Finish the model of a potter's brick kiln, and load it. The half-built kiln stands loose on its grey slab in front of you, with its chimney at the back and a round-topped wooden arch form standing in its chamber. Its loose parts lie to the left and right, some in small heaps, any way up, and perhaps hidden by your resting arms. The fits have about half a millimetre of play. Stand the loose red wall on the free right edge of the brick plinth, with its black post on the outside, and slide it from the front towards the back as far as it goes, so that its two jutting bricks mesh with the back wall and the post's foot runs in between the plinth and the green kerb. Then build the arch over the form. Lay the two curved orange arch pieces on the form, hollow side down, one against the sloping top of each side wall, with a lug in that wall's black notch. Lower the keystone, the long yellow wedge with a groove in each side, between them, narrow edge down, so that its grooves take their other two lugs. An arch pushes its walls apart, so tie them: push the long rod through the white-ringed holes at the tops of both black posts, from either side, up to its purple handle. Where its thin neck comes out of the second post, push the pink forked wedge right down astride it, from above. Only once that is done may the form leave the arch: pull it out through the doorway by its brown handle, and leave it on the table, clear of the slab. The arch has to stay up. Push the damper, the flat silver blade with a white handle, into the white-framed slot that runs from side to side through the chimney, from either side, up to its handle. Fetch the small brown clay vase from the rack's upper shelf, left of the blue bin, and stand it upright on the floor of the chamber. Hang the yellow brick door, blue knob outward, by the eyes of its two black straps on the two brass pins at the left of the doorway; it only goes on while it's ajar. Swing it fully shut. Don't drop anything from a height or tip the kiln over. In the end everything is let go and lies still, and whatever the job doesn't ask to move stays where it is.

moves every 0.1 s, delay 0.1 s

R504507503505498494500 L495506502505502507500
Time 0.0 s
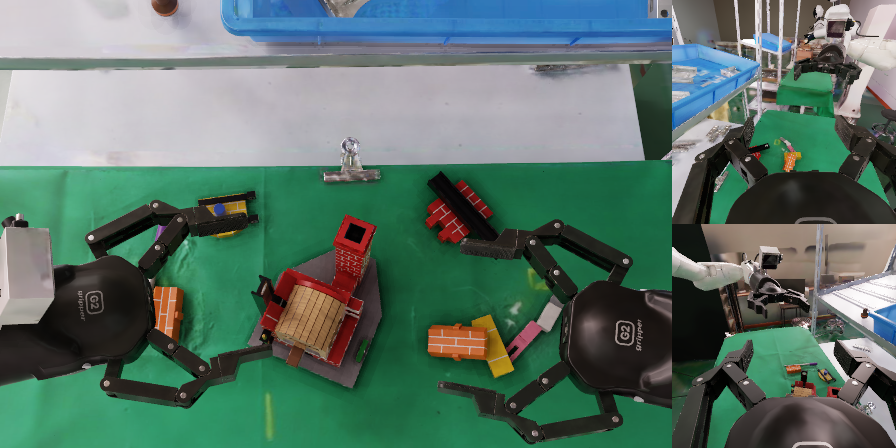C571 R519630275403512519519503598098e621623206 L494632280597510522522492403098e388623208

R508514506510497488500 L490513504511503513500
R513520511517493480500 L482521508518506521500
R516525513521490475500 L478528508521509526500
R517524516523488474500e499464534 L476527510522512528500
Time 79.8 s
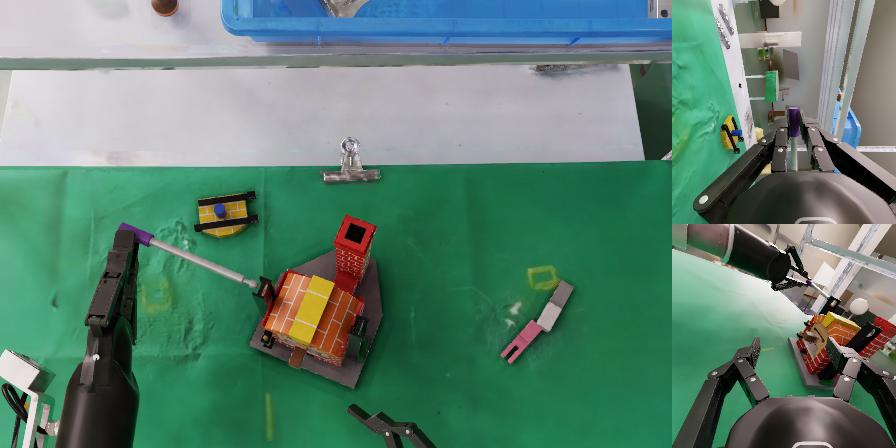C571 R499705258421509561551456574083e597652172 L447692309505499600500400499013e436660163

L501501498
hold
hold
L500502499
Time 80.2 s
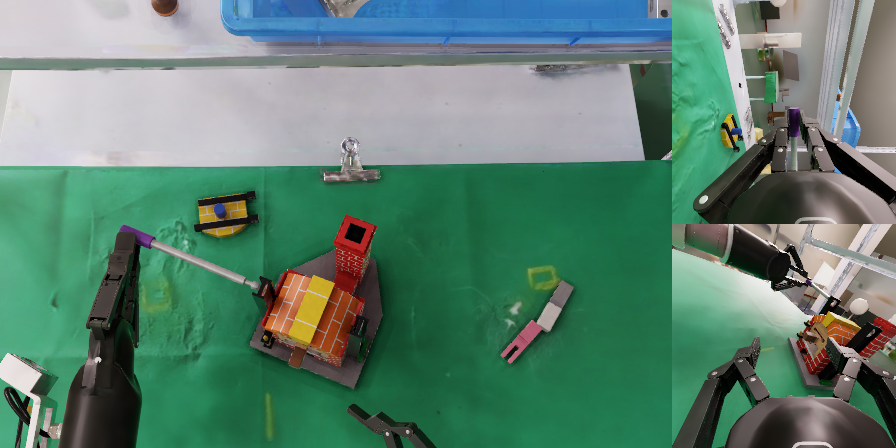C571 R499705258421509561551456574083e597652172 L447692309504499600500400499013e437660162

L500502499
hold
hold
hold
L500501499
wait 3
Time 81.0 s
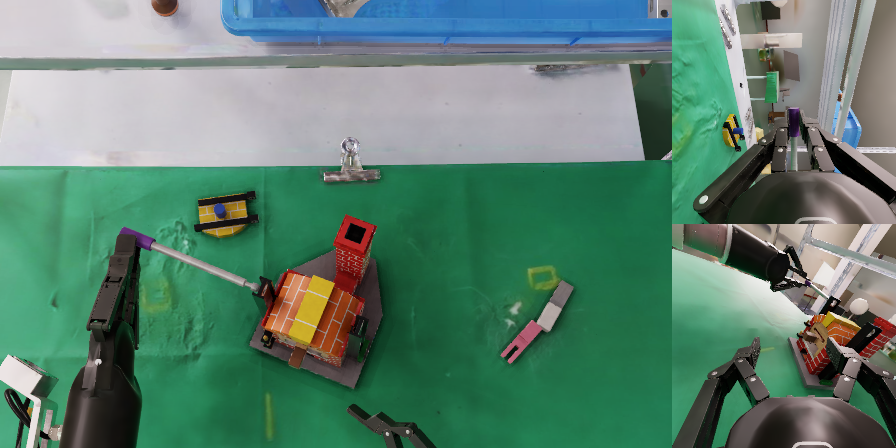C571 R499705258421509561551456574083e597652172 L447692309504500600500400500013e437660162

hold
L503500499
L505500498
L506501498
L507500498
L505499499
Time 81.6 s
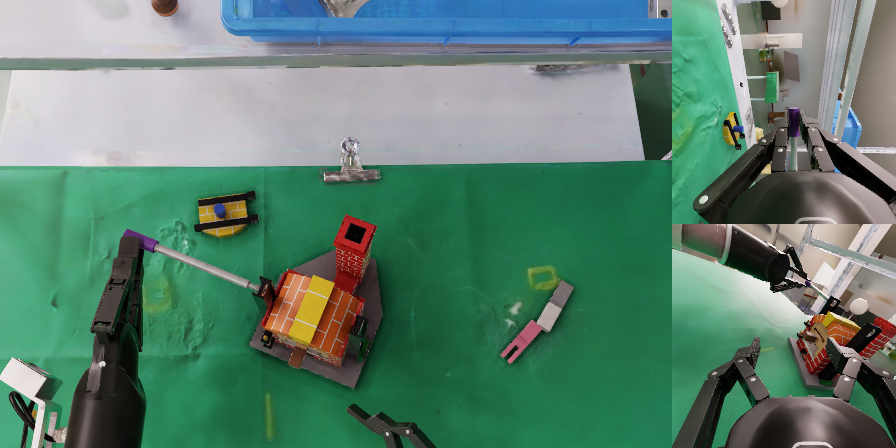C571 R499705258421509561551456574083e597652172 L448693308504500600499400500013e438660161

L503500499
L502500500
L502500500
L502500500
L502500500
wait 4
L503500499
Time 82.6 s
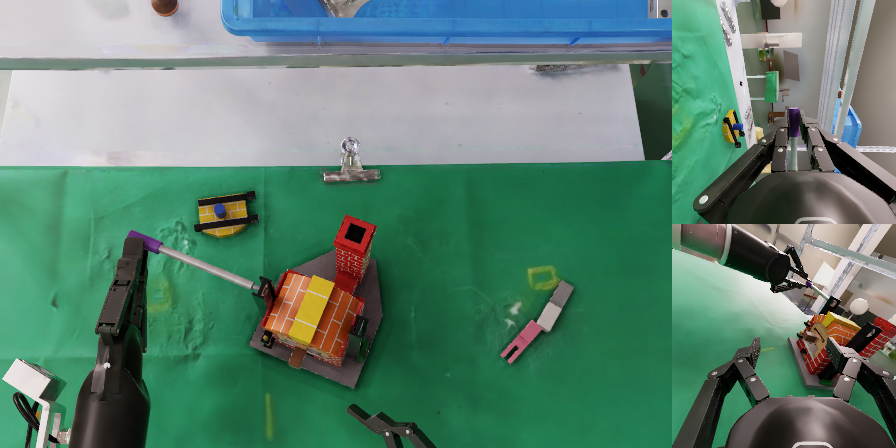C571 R499705258421509561551456574083e597652172 L449693308504500600499400500013e439660161

L505500498
L506500497
L506500497
L508500496
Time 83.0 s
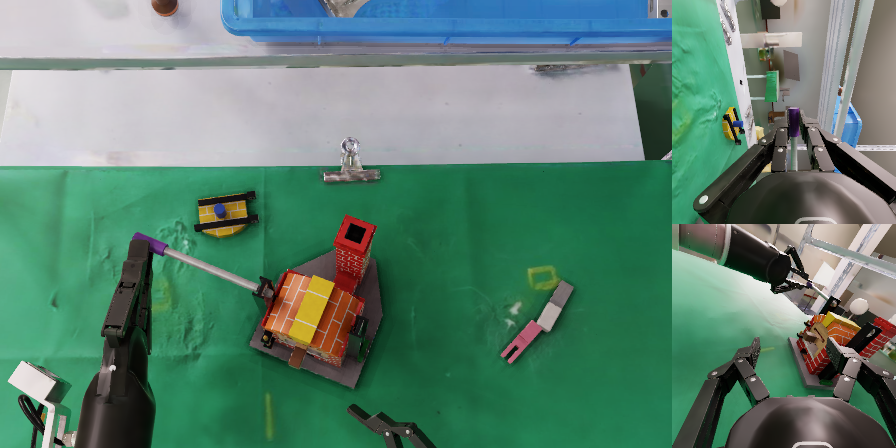C571 R499705258421509561551456574083e597652172 L451693307504500600500400500013e440660161

L511500496e498499499
L517501493e500499497
L518501492
L520500492
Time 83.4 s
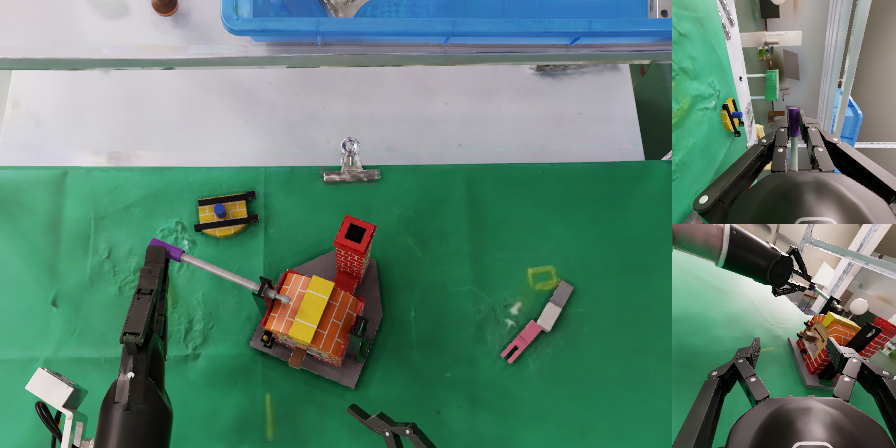C571 R499705258421509561551456574083e597652172 L457693304504500600500400500013e441660160

L521500492
L520500492
L515500493
L511501495
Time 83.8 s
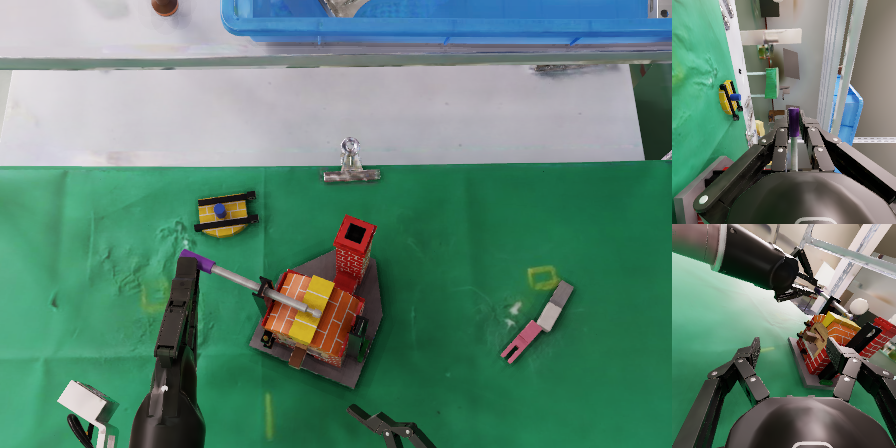C571 R499705258421509561551456574083e597652172 L465693301505500600500400500013e444660158

L505500497
L504500498
L504500498
L506500497
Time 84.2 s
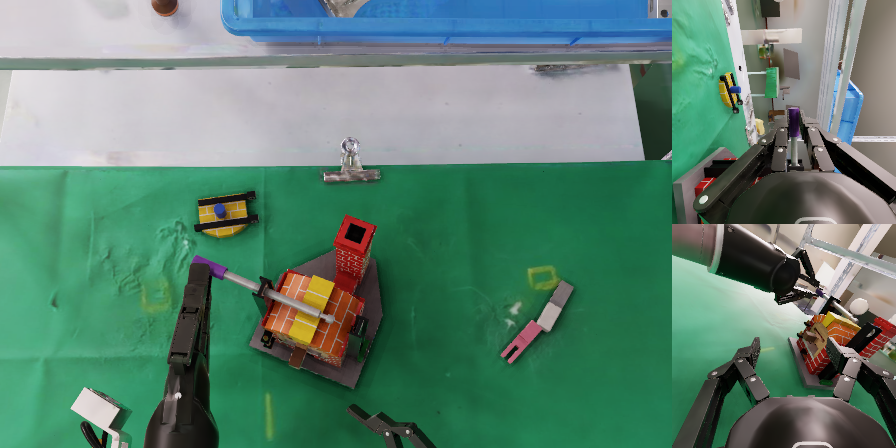C571 R499705258421509561551456574083e597652172 L468693300504500600500400500013e444660159

L505500498
L506500498e496501505
L505500498e495501505
hold
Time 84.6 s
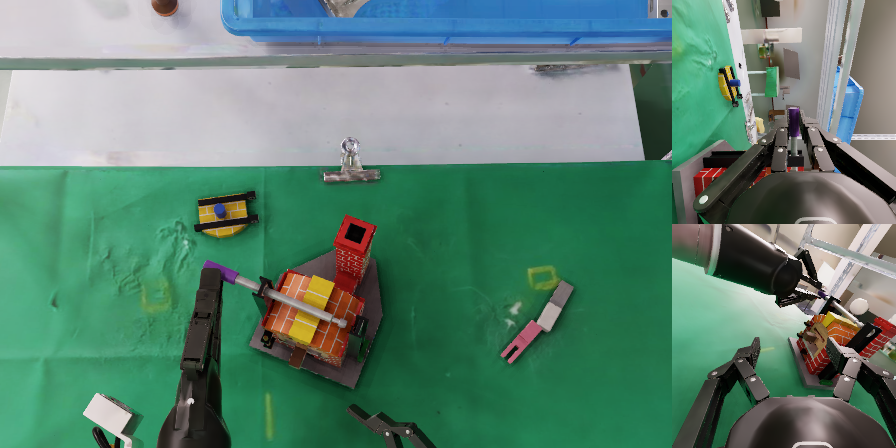C571 R499705258421509561551456574083e597652172 L471693299504500600500400500013e444660159

hold
L498500501
L498500501
hold
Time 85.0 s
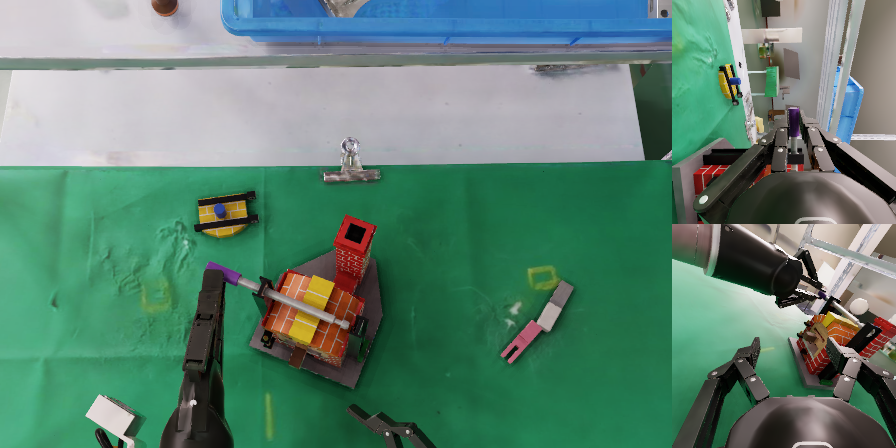C571 R499705258421509561551456574083e597652172 L471693299504500600500400500014e443660160

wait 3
L502500499500499500490
L503501498500498499490
L503501498
L502500499
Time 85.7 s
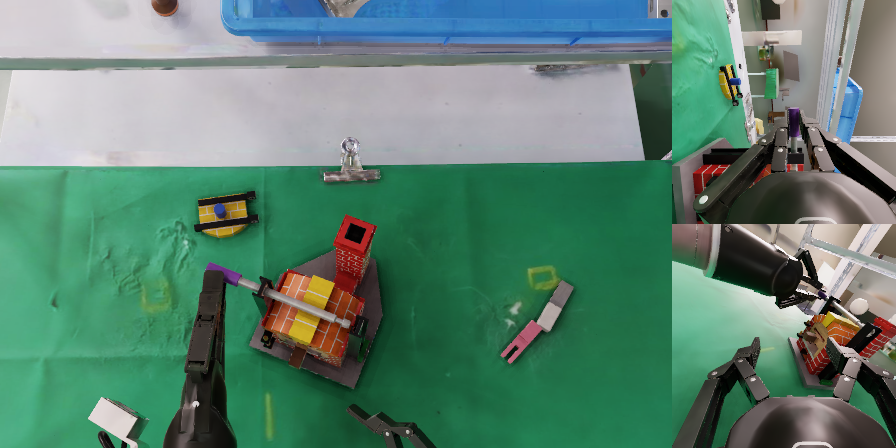C571 R499705258421509561551456574083e597652172 L471693298503500600499400500014e444660160

L502500500e494501507
L503500499e492502508
L503501499
L503500499
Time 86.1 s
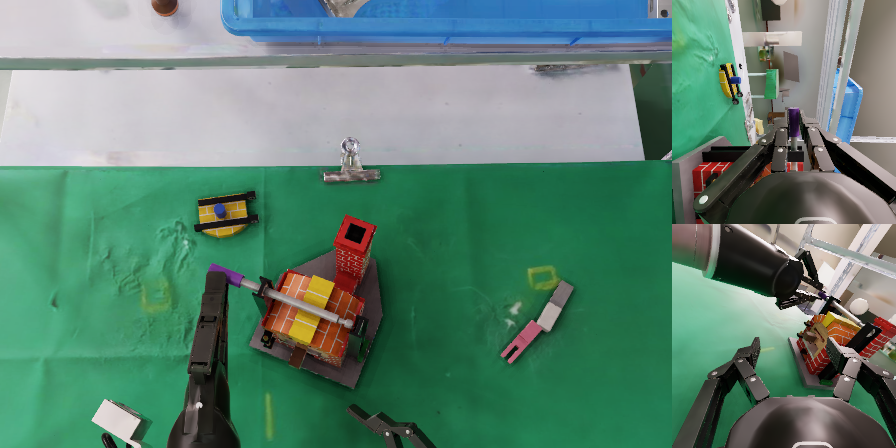C571 R499705258421509561551456574083e597652172 L472693298502500600499400500014e442661162

L504500499
L506500498
L508501497e498502507
L510501496e498502508
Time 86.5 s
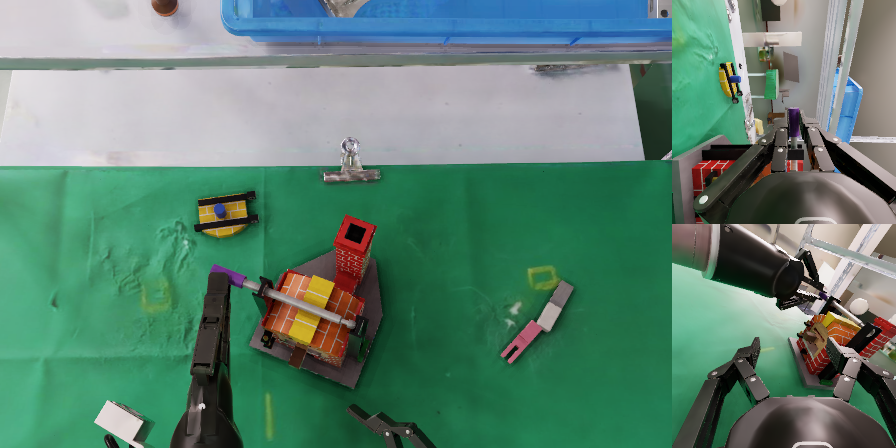C571 R499705258421509561551456574083e597652172 L474693297502500600499400500014e443661163

L504501499
L503501499
L503501499
L503501499
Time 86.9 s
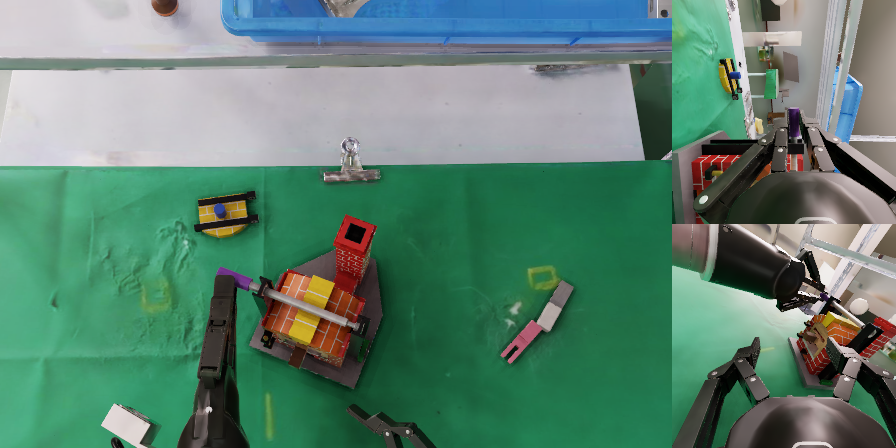C571 R499705258421509561551456574083e597652172 L475693297502500600499400500013e442661164

L503501499
L503501499
L503501500
L503500500
L502500500
L502501500
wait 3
L503500499
L504501499
L506501498
L506501498
L507501498e497501507
L507501498e495502509
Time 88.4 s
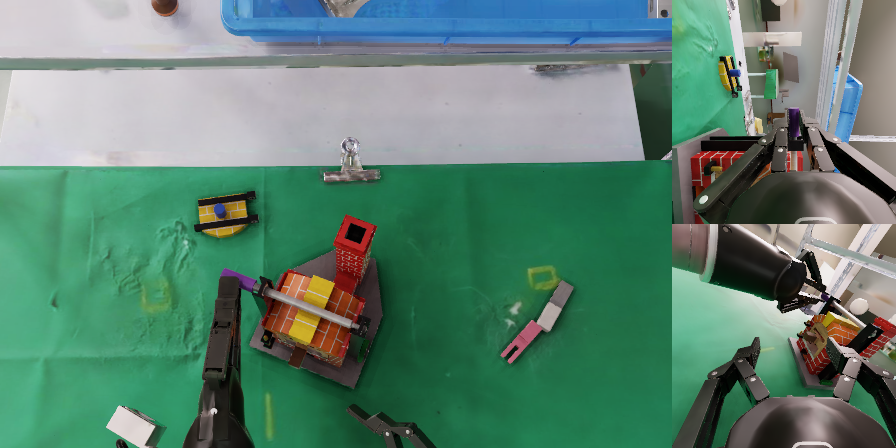C571 R499705258421509561551456574083e597652172 L477693296502500600498400500013e443661165

hold
hold
hold
hold
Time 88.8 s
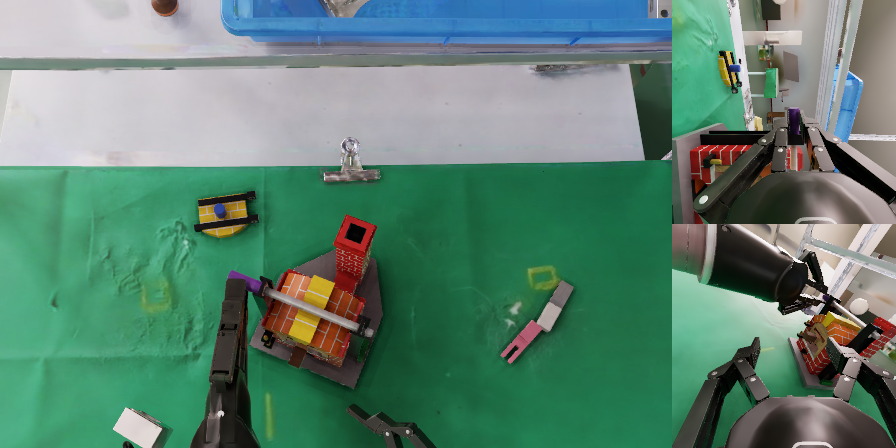C571 R499705258421509561551456574083e597652172 L477693296502500600498400500014e442662166

L500501500500500501517
L500501500500500501517
L499500500500500500514
L496497501
L496498501
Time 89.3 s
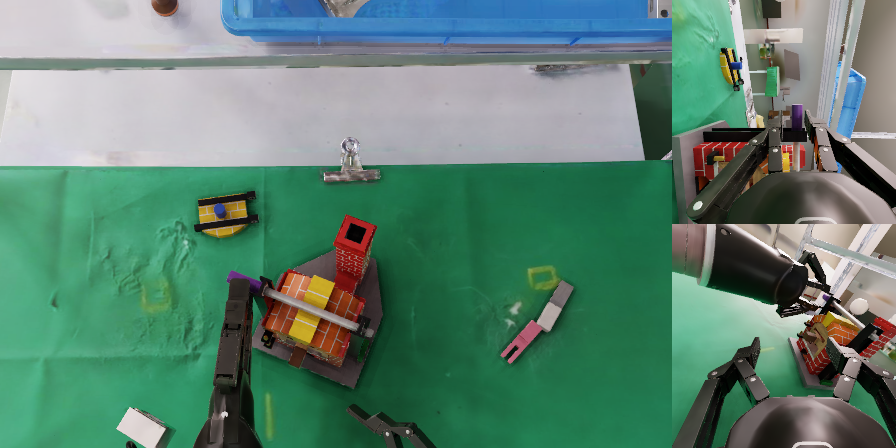C571 R499705258421509561551456574083e597652172 L478693296503500600499400500029e442662166

L497498500
L498499500
hold
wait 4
R507500504501496498460 L499499493
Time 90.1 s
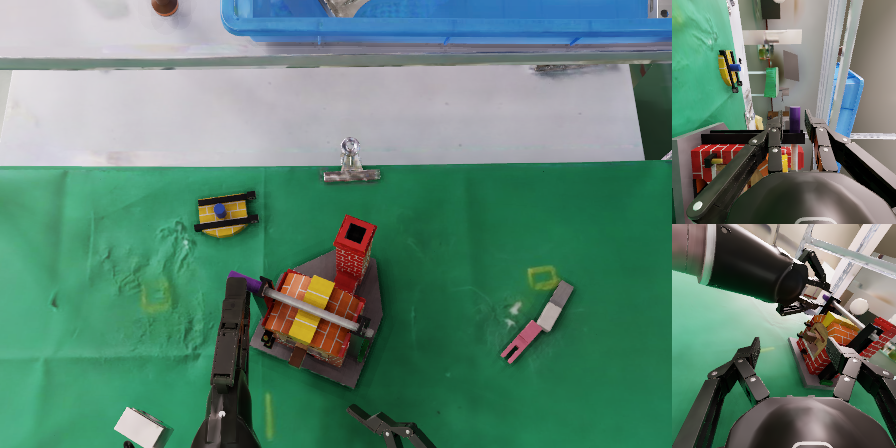C571 R499705258421509561551456574083e599651174 L478693296503500600499400500029e442661165

R513501507501492495460 L499497486
R526502515503487490467 L500495476500501501500
R532504518503484486486 L502493469500503502500
R538503523504483483500 L498493477503512507500e457490499
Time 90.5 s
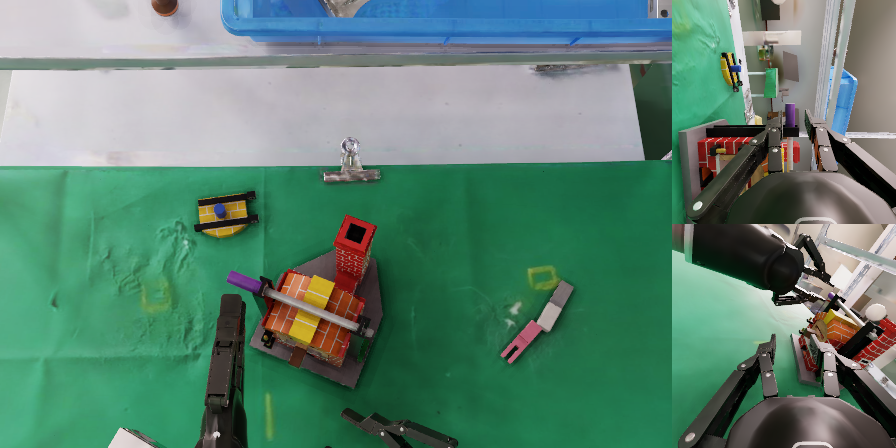C571 R505707260413518547534452581041e606645185 L477691288503500600500400500029e436659164

R538502523503483483500 L494493489506519512500e435486517
R539501524502484482500 L488493499506522516500
R539501526502484480500 L492494499505523516500
R539500527502484478500 L492495500504523516500
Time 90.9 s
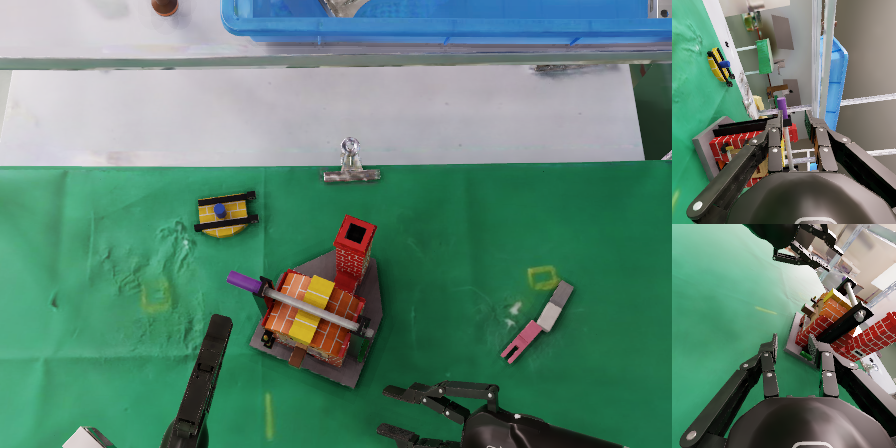C571 R519710266412539525502449586041e616631204 L474688285532495595515402490029e414652169

R539498529501485478500 L492496500503522517500
R540497529501486476500 L492497499502522517500
R539497530501486475500 L492497499501522517500
R536496529501486474500 L490498499500522518500
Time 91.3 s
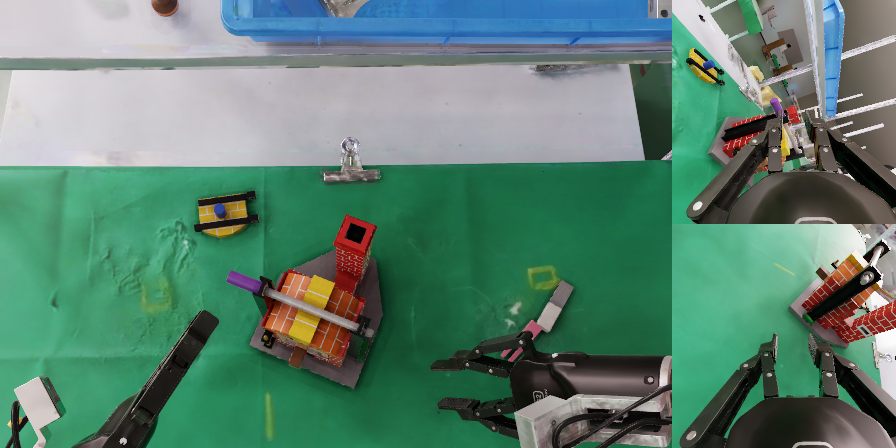C571 R533712272424564508473457586041e617617220 L472685285557501582529406481029e396639181

R535497529501487473500 L489498499499521518500
R534497528502487472500 L488498499499520519500
R534498527501488472500 L488499499499520519500
R532498526502488472500 L487499500498519520500
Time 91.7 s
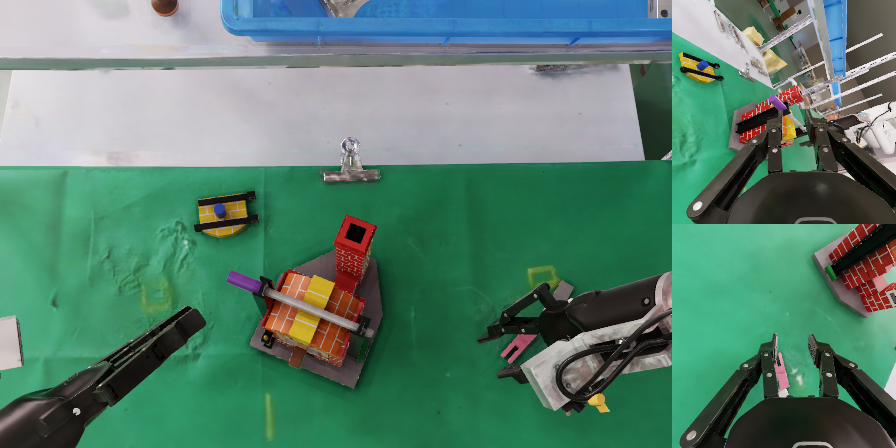C571 R551714282458591495443478579041e606600240 L468683285578520559544415471029e383619195

R531498524502489472500 L487499500497519521500
R524498519502490478500e462486525 L487497500497518521500
R518499516502492482500e468493518 L486498501498518522500
R510501507501496490500 L486498500498518522500
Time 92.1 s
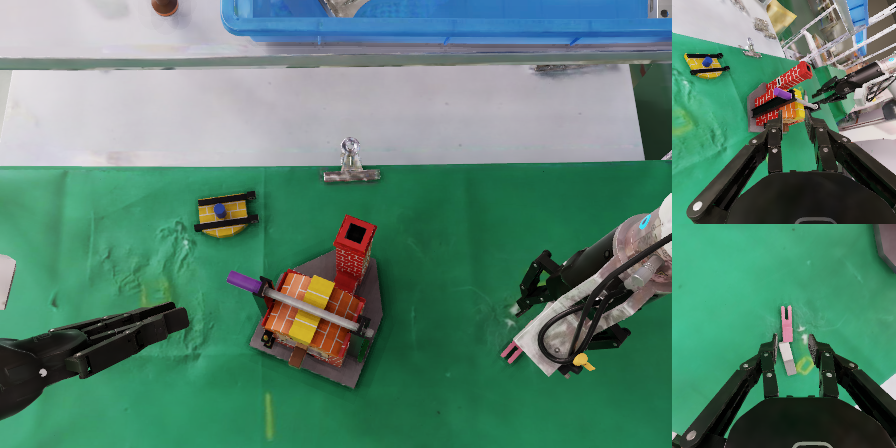C571 R563714289491599494431498572041e593593250 L464682285582545536557427463029e381604206

R501499503500498497500 L487497501497517523500
L489497501496516523500
L489496501497516524500
L488496500496516524500
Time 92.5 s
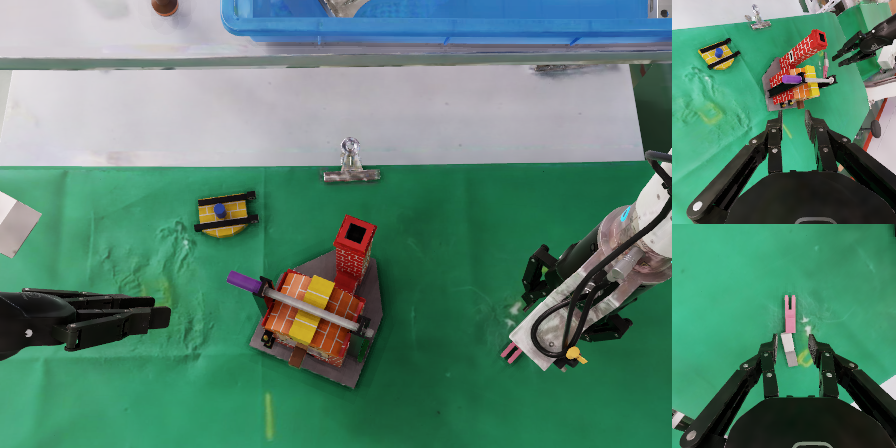C571 R563714290494600494430500571041e590593252 L460680285569571515568444453029e385593220

L487496501496515525500
L490497501497512521500
L492497501498509516500
L494500500499504509500
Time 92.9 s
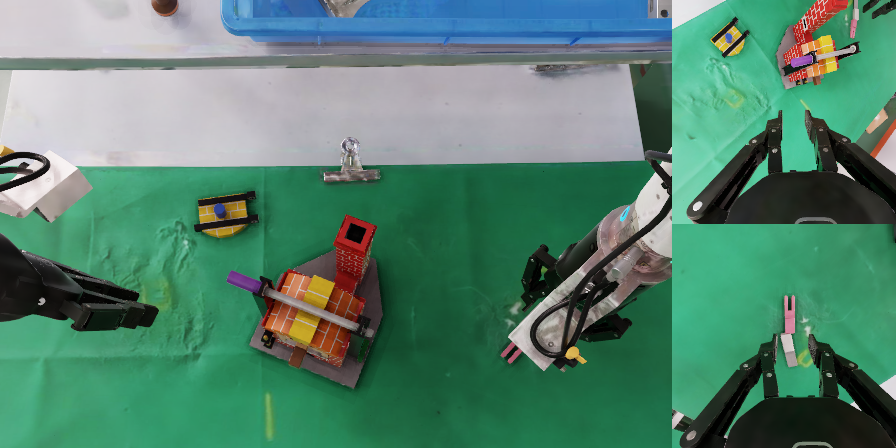C571 R563714290493600493430500571041e589592252 L457679285549587503573461443029e393583233

L497500501500502503500
L497502500
L498502501
L498502500
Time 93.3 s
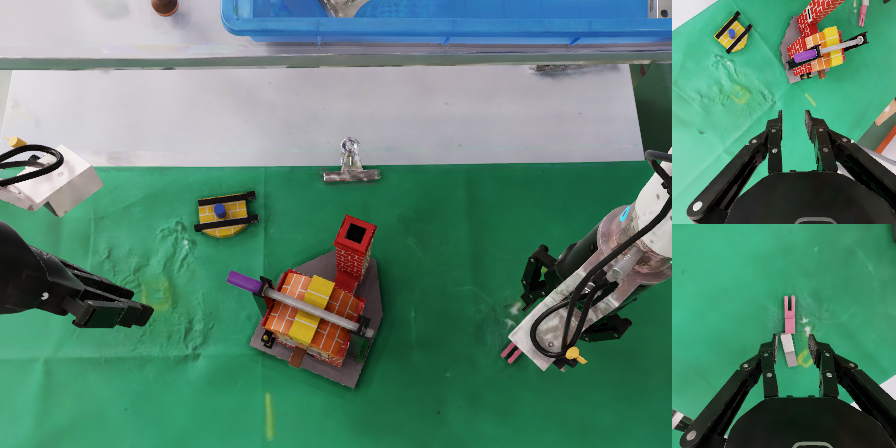C571 R563714290493600493430500571041e589592252 L456678285545589501573464441029e396580236

L498501500
hold
hold
hold
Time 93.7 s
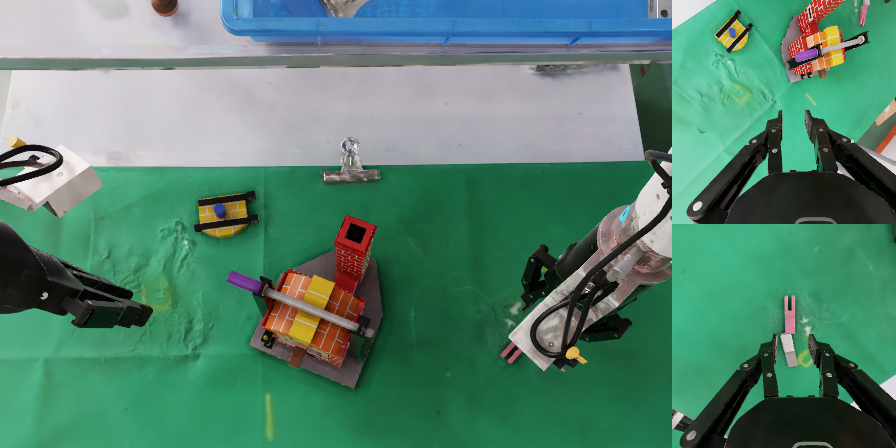C571 R563714290493600493430500571041e589593252 L455679285545589501573464442029e397580236

R500510499
R499519498
R500520497
R500517498
R500514499
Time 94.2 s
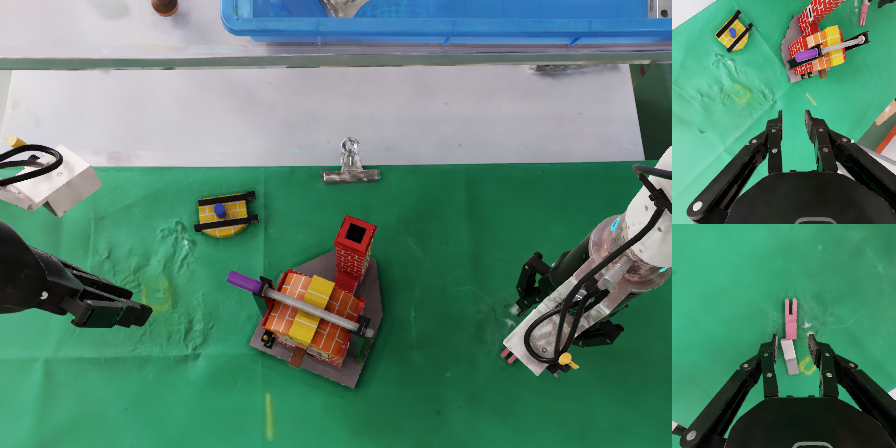C571 R563720289493600493430500571041e589596252 L455679285545589501573464442029e397580236

R499512499500499500500
R500510499
R500509500
R500509499
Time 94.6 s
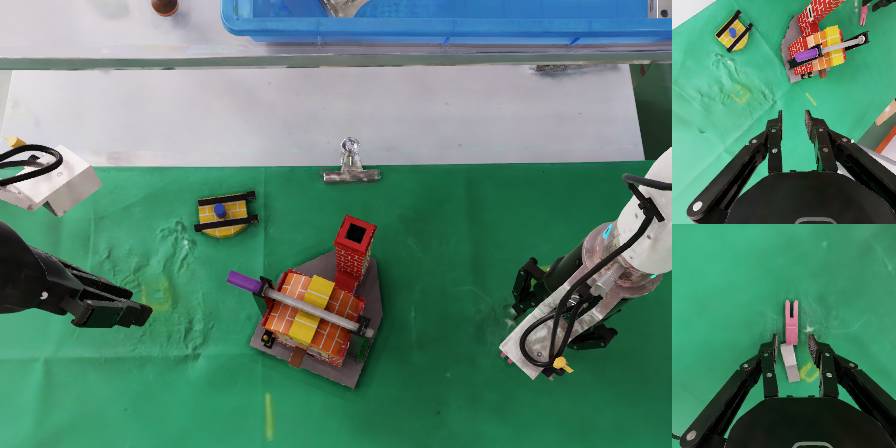C571 R563723289493600493429500570041e588598252 L455679285545589501573464442029e397580236

R499509499
R500509499
R500506500
R501503500
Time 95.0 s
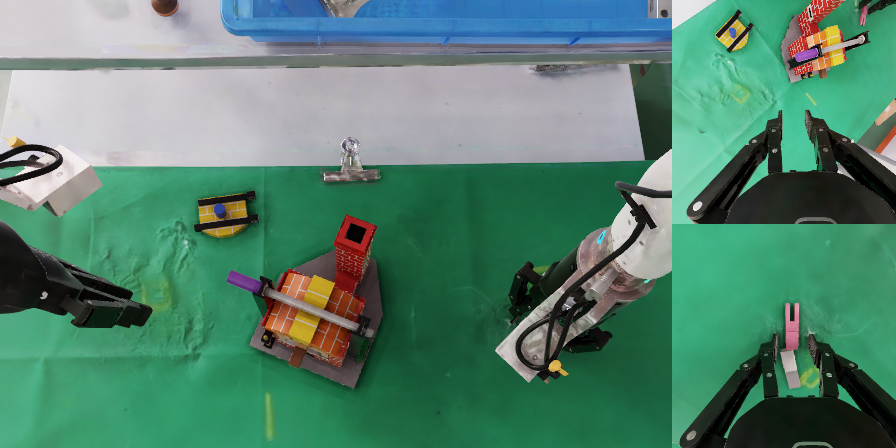C571 R563726288493600493429500570041e587600252 L455679285545589501573464442029e397580236

hold
hold
R501501501500500500466
R501501501500500500466
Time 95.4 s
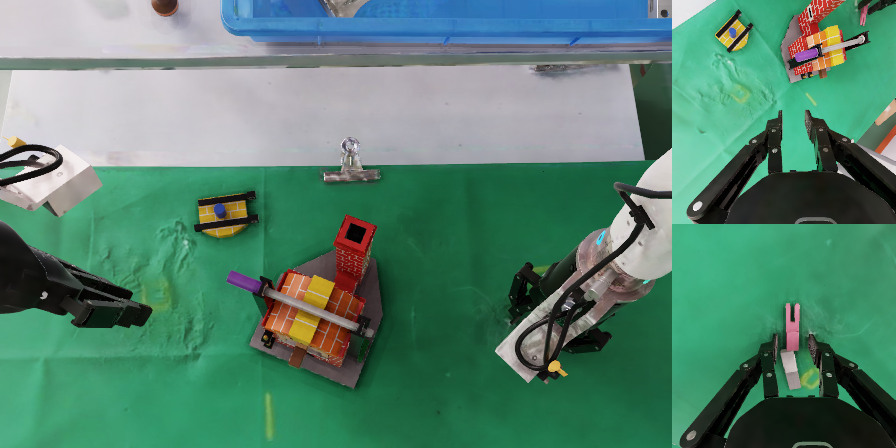C571 R563726289493600493429500570035e587600252 L455679285545589501573464442029e397580236

R499500500500500500477
R498500499500500501492
R499500499500500501492
R500500500500500500492
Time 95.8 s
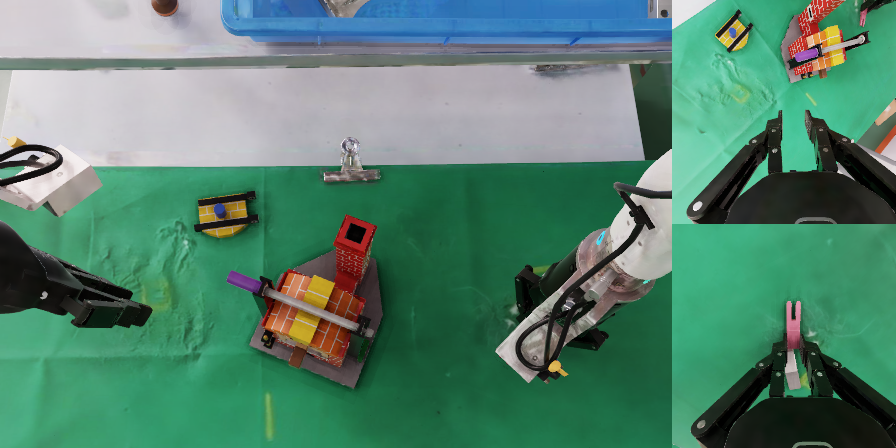C571 R563727289493600493429500570015e587601252 L455679285545589501573464442029e397580236

hold
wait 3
R500494500
R500487500
R496477501500511503490
